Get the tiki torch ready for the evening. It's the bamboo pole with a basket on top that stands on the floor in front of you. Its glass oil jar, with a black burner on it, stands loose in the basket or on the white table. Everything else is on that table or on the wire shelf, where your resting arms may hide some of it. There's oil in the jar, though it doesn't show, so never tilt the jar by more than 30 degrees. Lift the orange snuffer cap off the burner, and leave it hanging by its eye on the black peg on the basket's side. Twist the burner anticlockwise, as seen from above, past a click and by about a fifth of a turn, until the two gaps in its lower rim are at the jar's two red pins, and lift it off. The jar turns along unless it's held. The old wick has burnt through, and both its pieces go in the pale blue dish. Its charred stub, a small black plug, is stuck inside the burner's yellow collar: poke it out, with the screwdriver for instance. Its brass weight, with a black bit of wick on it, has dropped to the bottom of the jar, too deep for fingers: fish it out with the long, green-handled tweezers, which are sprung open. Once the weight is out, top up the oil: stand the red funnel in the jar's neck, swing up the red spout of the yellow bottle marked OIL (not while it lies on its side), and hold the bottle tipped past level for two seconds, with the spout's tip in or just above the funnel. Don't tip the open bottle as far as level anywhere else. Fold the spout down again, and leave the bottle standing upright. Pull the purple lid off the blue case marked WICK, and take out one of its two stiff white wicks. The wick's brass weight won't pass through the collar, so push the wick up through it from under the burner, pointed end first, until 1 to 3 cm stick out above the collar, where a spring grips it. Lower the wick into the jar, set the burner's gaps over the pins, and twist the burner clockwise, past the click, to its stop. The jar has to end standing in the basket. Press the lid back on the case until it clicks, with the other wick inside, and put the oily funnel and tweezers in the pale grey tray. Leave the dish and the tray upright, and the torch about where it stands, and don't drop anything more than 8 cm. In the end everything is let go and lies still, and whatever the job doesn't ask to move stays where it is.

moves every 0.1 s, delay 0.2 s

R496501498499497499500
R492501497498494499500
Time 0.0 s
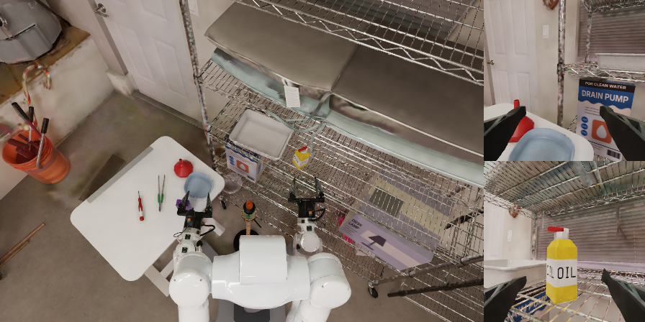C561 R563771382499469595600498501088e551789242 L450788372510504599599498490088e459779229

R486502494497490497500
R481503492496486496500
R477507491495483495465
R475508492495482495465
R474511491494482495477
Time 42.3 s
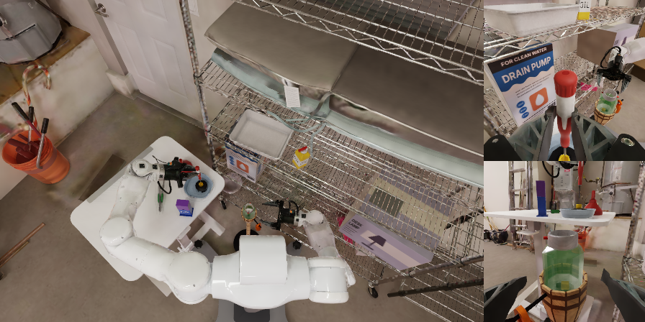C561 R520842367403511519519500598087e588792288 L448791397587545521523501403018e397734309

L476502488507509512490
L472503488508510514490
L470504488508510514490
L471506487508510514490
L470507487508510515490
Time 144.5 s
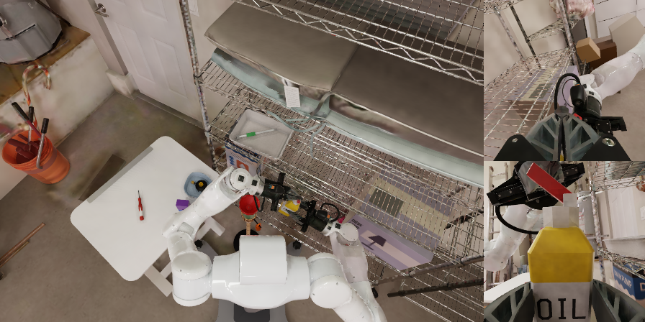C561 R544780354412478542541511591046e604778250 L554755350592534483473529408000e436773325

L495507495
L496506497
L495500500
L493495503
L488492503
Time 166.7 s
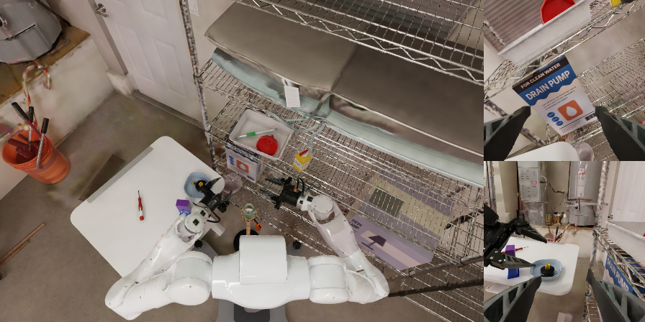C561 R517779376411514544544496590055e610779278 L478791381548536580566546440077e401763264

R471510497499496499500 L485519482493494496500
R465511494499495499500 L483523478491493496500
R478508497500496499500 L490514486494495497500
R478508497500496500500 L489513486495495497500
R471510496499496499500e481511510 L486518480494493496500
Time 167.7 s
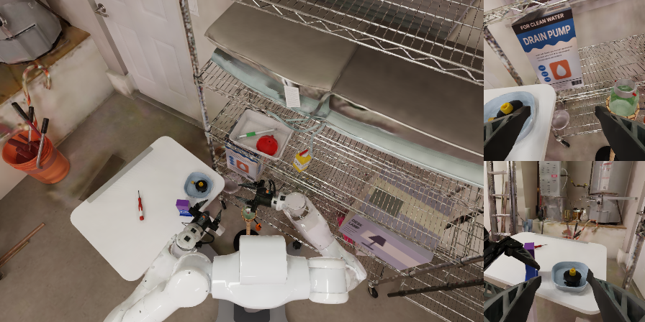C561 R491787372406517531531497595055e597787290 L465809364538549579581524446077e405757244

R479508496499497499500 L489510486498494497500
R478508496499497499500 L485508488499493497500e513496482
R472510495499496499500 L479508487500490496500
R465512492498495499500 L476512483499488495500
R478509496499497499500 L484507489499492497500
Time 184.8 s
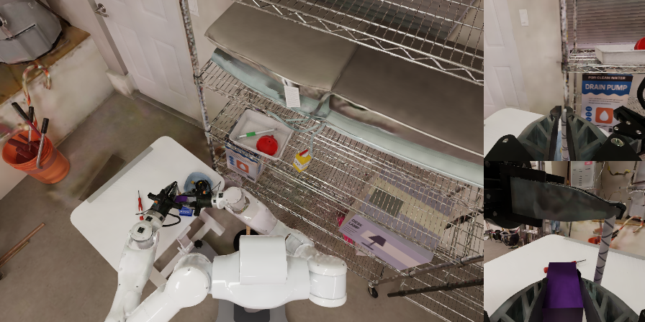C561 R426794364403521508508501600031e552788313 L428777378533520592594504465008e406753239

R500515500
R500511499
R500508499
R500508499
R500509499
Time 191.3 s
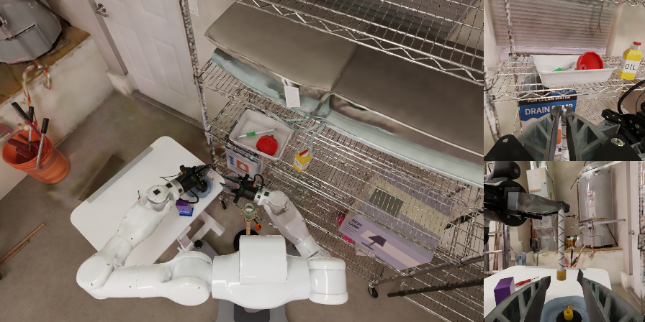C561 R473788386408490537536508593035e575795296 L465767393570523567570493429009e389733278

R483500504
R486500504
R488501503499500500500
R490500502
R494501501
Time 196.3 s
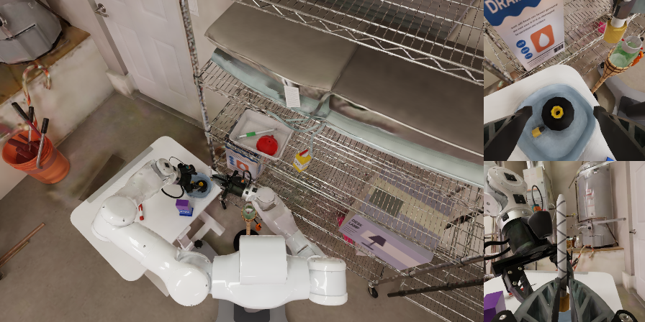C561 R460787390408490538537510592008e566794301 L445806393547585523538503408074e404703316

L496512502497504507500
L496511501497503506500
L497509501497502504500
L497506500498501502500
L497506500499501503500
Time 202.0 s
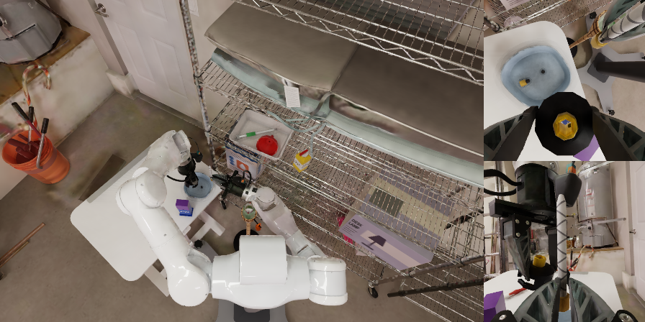C561 R460787390408490538537510592009e566794301 L441790386510598485553482417060e428686328

L508472485490491512490
L511473483494490510490
L513473482499488508490
L514474486507489502490e509470472
L515475491513492497490e501469464
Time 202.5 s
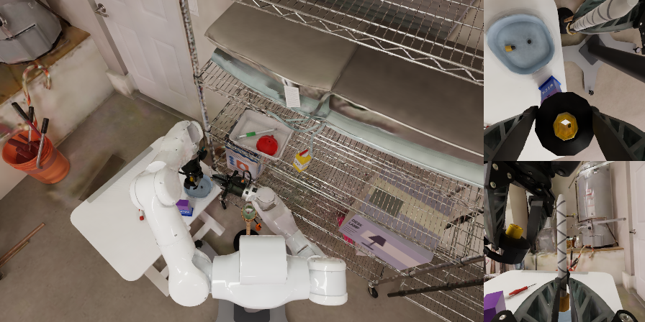C561 R460787390408490538537510592009e566794301 L444776377496595470571481432060e439678327

L512476500516494495490
L515479506517496493490
L519480515517497492490e497485472
L522480521517497491490e507486478
L519486523514496494490
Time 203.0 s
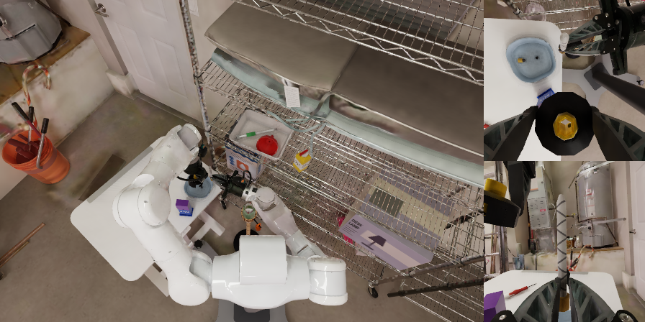C561 R460787390408490538537510592009e566794301 L452764377506600494578492438060e437667311

L517492521510496495490
L516495518507497496490
L512496514505498497490e512496501
L510497511504499497490e514496501
L507498509503499498490
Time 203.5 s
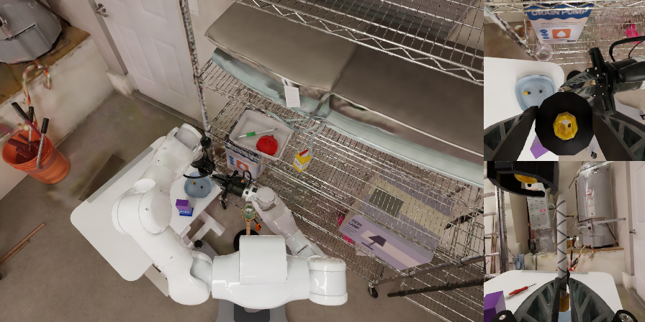C561 R460787390408490538537510592009e566794301 L461759387516598514581495442060e439663307

L506498508503499498490
L506499507503499499490
L506499505
R502501498 L504500502
R505501497 L502500502
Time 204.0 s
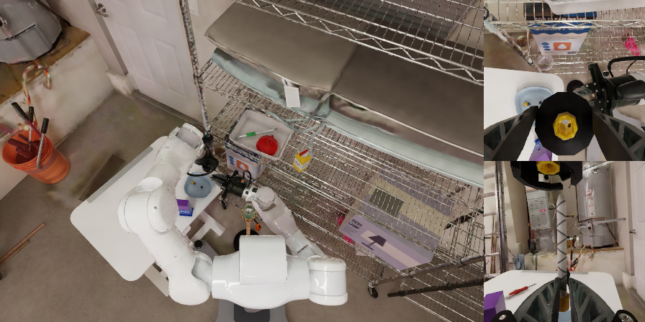C561 R460787390408490538537510592009e566794301 L464758391519596520583495444060e443662307

R507503496500500501493 Le508498500
R505502498 Le509498500
R502501499
hold
hold
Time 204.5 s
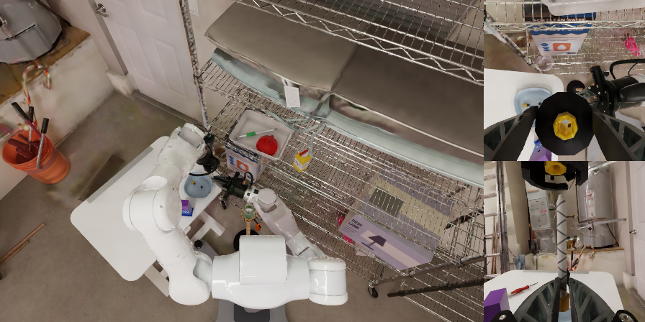C561 R462787389408489538537511592009e567795300 L465759392519596520582495444060e445662308

hold
hold
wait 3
R500498500500500499493
R499496500499499498493
R498491500499499497493
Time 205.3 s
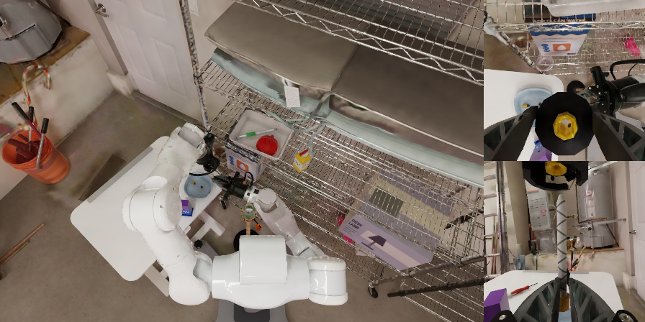C561 R462787389408489538537511592009e567795300 L465758392519596520582495444060e445662308

R498486500500500497493
R499483500
R499483501501500498493
R500483502
R500482503
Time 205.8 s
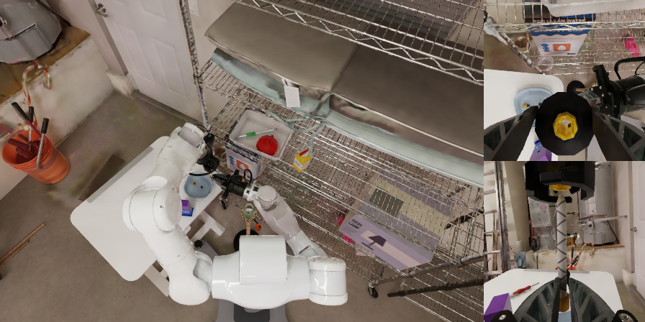C561 R461782388407493537537510592009e568794301 L465758392519596520582495444060e445662308

R500479502 L500501499
R499474502 L500502498
R499470502502500503493 L500503497
R499465502503499503493 L501505496
R499462502504499504493 L500506495
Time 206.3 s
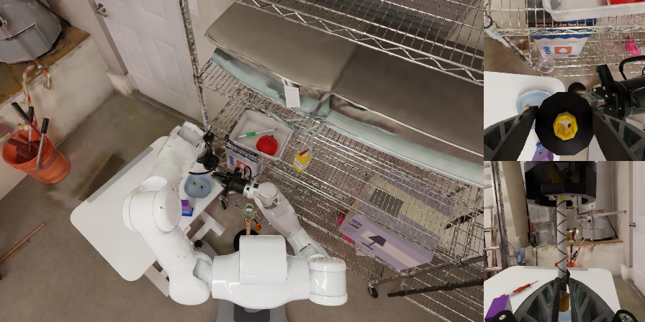C561 R462780389407498538537511592009e568793303 L465757393519596522583496444060e445662307

R499459502505500505493 L501507493
R498459501505500506493 L501509492497500499490
R498458501505499506493 L501510492497500499490
R497460500506499506493 L500511491496500500490
R497461500506499507493 L500512490495500500490
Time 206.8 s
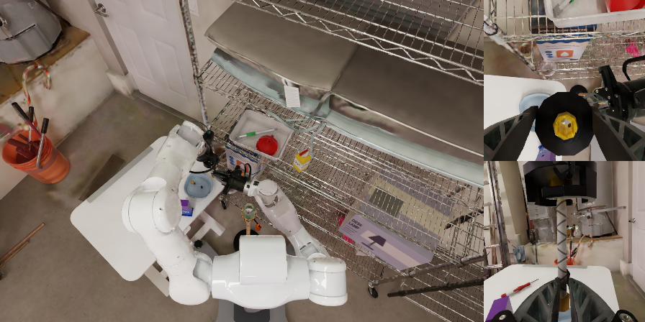C561 R462778390407502538538513592009e568793304 L465755395520595525582498443060e445661307

R497463499506500507493 L500512489495500500490
R498463499506500506493 L501513489495500500490
R498464499506499506493 L501514489495500500490
R497464499506499507493 L500514489495500500490
R497464499506499507493 L500514489495500500490
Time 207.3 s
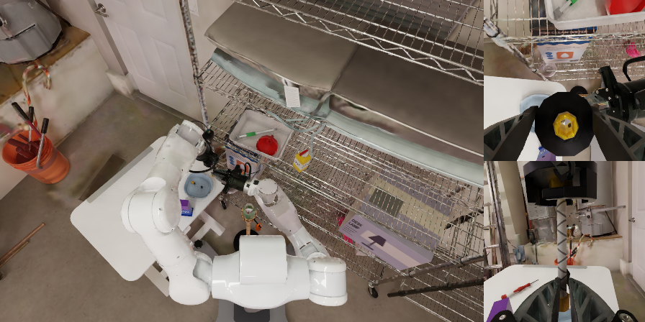C561 R462777391408502538538513592009e568793305 L465754395520595525582497443060e445661307

R498464500506499507493 L500514489495500500490
R498464500506499507493 L500514489495500500490
R498464500506500506493 L501514489495500500490
R498465500506500506493 L501514488495500500490
R498464500507500507493 L500514488495500500490
R497465500507499507493 L500514488495500500490
R497465500506499507493 L500514488495500500490
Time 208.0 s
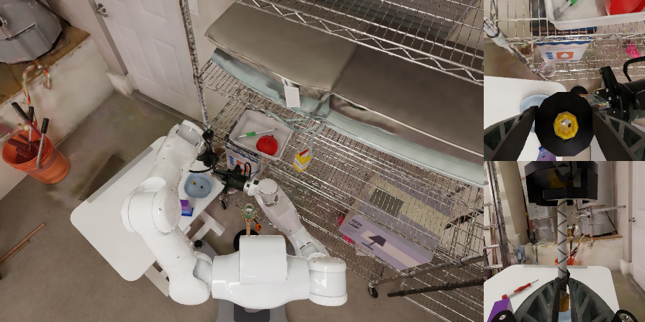C561 R462776390407503538538513592009e568793305 L465754395520595525582497443060e445661307

R500500500500500500493 L500514488495500500490
L500514488495500500490
R500500500 L500513490496500500490
R500494502 L500509493497500500490
R500493502 L500508493497500500490
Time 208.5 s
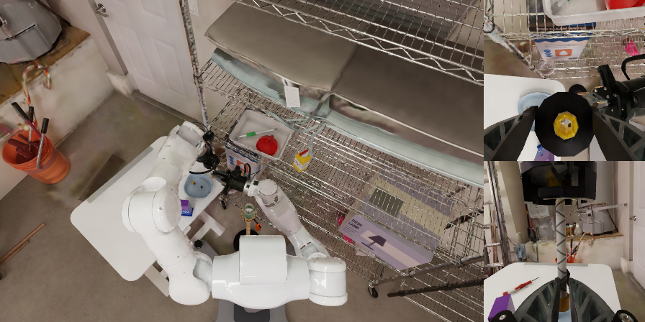C561 R462778390407503537537513592009e568793305 L465756394520595523582496443060e445662307

R500492503 L499507494
R500492503 L499507494
R500495501503500503493 L499507494
R500498500504500505493 L499506494
R500501498504500505493 L499507494
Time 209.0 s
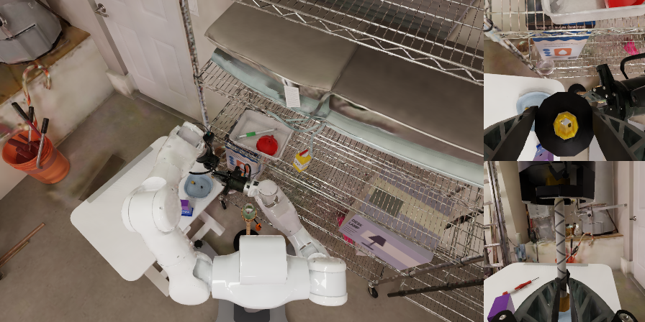C561 R462779390407502537537513592009e568793304 L466756393520595523582496443060e445662307

R499502498503500503493 L498507495
R499503498503500503493 L498506496
R499505497503500504493 L498505497
R499505497502500503493 L499503497
R499503498 L499502499
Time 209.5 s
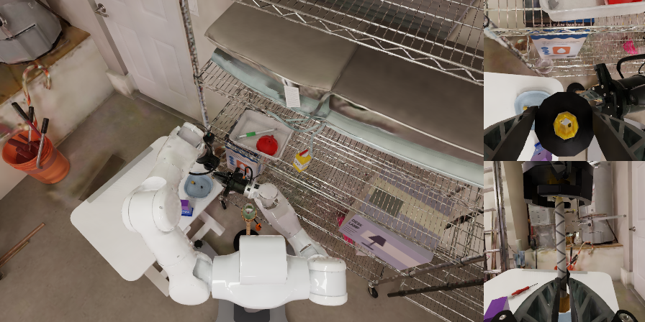C561 R462780390408495538537510592009e568794303 L466757393521595522582495443060e445662307

R499501499
hold
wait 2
R498502498500500501493
R498503498499500503493
R497503497499500506493
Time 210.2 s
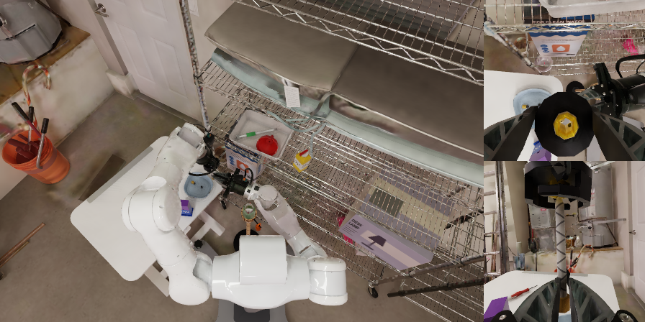C561 R462781389408491538537509592009e568794301 L466758392520596520582495443060e445662308

R497506496498501507493 L502498501
R498510497497500504493 L502497501
R499509499 L501497501
R500506500 L501498501
R500505499 L501498501
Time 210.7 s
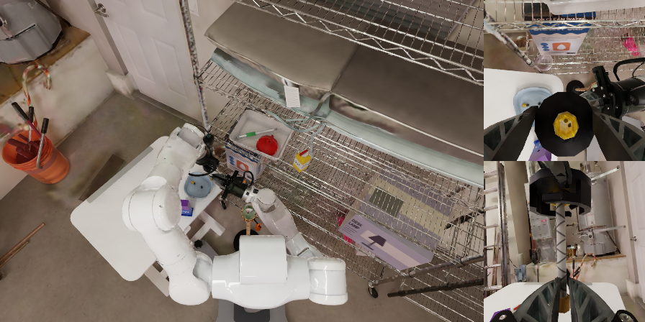C561 R461780388409482538536514592009e565795299 L465759392520596520582495444060e445662308

R500505499
R500505499
R500505500
R500504500
R500503500
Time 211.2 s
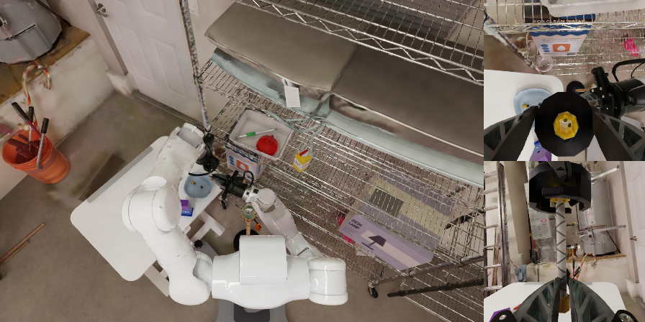C561 R461780388409483538536514592009e565795299 L465758392520596520582495443060e445662308

hold
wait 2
R500499500
R500498500
R500494501
R500491501
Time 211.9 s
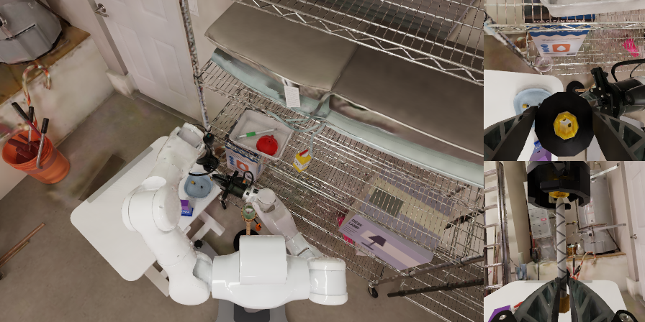C561 R461781388409484538536514592009e565795299 L465758392520596520582495443060e445662308

R501486502
R501484502
R501482503
R501481503
R501480503
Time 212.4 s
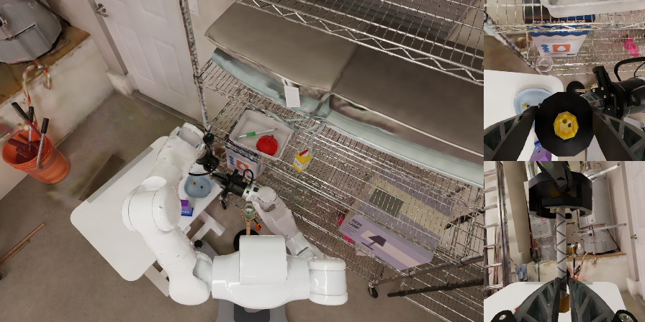C561 R461777388409484538536514592009e565795300 L465758392520596520582495443060e445662308

R501480502
R501479502
R501477503 L500502499
R500482502
R500485502
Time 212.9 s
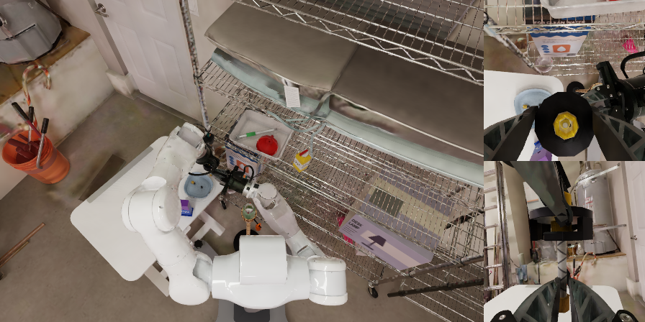C561 R461771389409485538536515592009e565794302 L465758392520596521582495443060e445662308

R500490501
R500491501
R501493501
R501493500
R500493500
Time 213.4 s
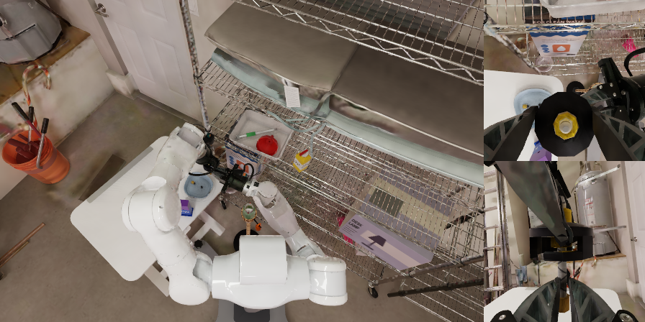C561 R461768389409485538536514592009e565794303 L465758392520596521582495443060e445662308

R500494501
R500496501
R500497500
hold
hold
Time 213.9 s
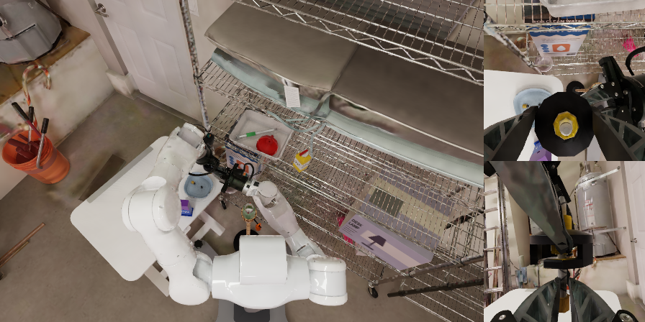C561 R461767390409484538536514592009e565794303 L465758392520596520582495443060e445662308

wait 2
R500500500500500500523
R500500500500500500523
R500501500500500499517
R500502500
R500502500
